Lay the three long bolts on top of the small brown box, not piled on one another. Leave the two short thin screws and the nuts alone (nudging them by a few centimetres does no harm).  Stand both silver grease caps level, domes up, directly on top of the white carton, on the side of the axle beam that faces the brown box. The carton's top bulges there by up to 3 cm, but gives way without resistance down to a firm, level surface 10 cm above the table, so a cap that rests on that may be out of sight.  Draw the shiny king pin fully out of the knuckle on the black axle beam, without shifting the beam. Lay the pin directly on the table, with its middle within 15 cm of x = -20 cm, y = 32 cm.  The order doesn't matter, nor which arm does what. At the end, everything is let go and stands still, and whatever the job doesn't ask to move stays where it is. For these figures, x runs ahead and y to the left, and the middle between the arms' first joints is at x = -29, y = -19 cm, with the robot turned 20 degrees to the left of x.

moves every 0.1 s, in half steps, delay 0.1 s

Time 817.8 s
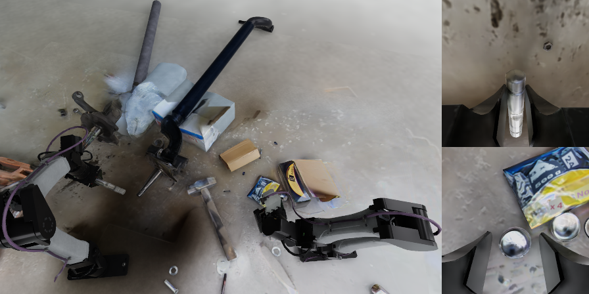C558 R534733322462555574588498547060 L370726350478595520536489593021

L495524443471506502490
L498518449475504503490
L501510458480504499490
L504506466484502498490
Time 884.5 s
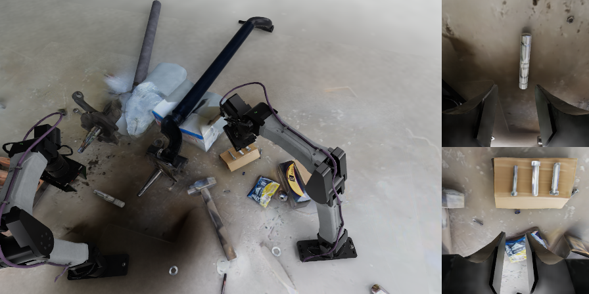C558 R512696371480592533585499553025 L368700336476597509539501592046

hold
hold
hold
hold
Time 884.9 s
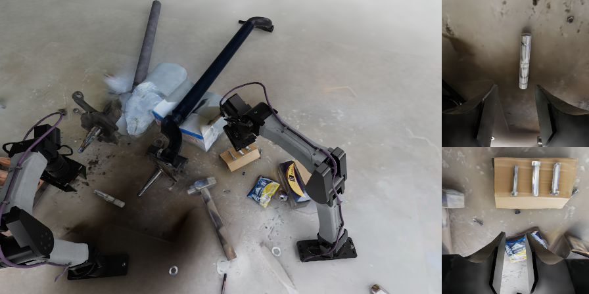C558 R512696371480592533585500553025 L368700336476597509539501592046

hold
hold
hold
hold
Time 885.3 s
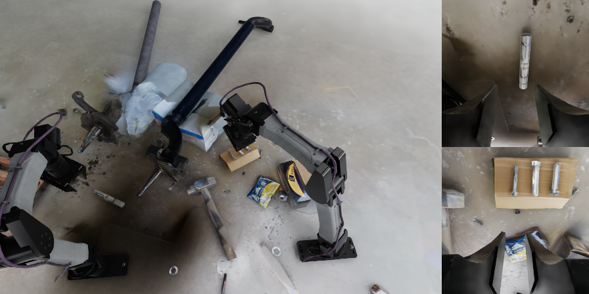C558 R512696371480592533585500553025 L368700336476597509539501592046

hold
hold
hold
hold
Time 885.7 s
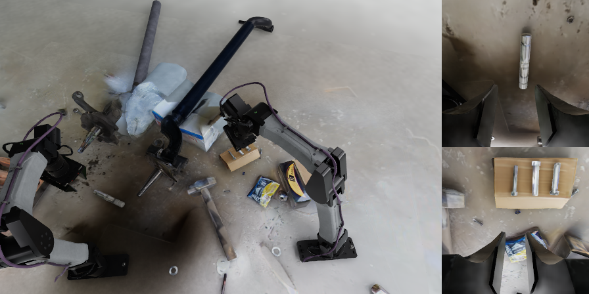C558 R512696371480592533585500553025 L368700336476597509539501592046

done
